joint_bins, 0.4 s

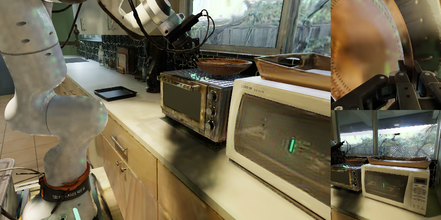R joints 61 -19 -30 -124 -48 127 -22, 558 188 570, 59 -18 -79, -76 20 -61, 13. Camera 20 -596 685, 42 84 -34, 90 -44 0

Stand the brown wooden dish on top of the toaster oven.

127 129 127 123 126 134 131 0
